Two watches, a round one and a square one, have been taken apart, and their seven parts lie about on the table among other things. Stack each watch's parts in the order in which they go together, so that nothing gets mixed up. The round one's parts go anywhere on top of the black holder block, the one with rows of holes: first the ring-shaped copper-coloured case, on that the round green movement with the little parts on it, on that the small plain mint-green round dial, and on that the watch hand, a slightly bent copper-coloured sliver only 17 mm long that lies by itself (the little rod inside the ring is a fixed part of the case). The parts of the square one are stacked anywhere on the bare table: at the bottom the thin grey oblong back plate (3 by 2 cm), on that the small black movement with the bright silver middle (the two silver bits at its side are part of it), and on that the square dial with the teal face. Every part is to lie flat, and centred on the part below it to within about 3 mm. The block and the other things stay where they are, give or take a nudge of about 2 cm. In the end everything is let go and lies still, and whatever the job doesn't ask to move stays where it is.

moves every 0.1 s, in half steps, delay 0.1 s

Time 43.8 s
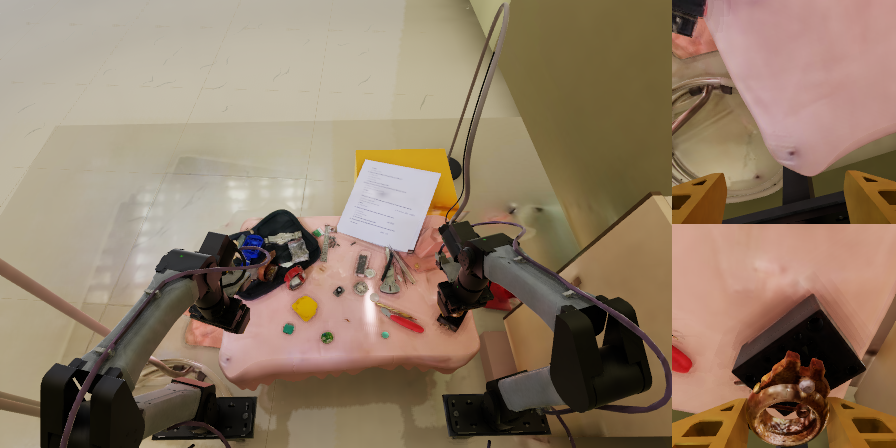C555 R567711334501600496597500526034 L436702323498600501595502469055

R504502499
R503502497
hold
R500496502
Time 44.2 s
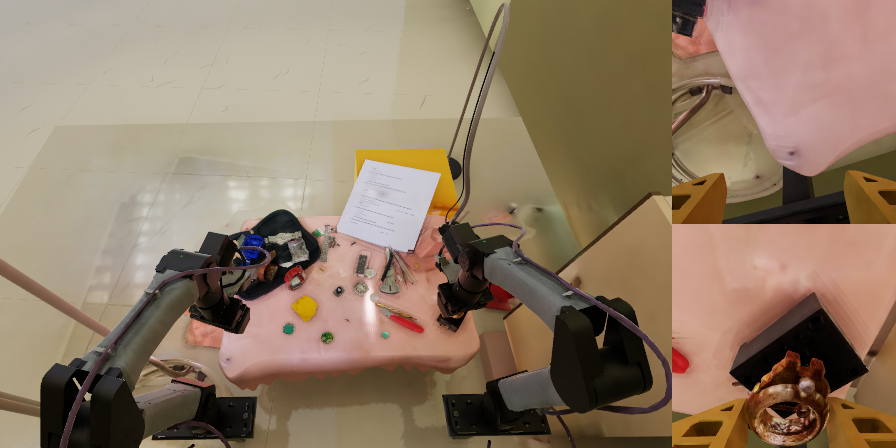C555 R567712334501600497596500526034 L436702323498600501595502469055

R501496504
hold
hold
hold
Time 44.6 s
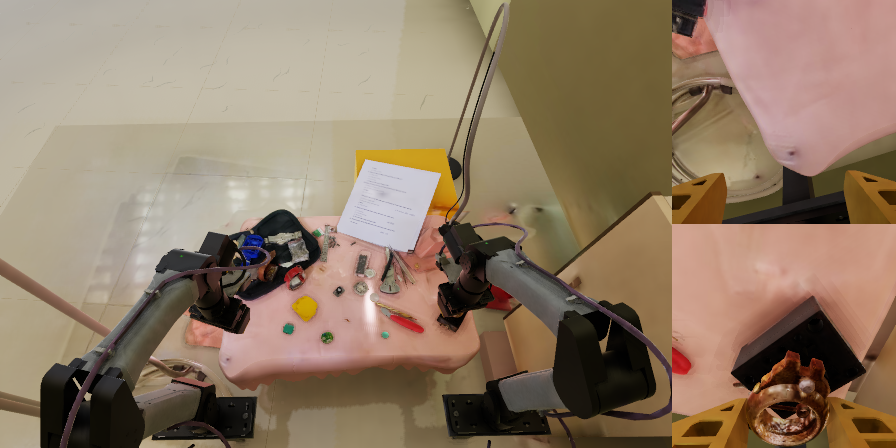C555 R567711334500600499596500527034 L436702323498600501595502469055

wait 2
R504504501
R504508501
R507514503
R507518503
R505514503
R505514505
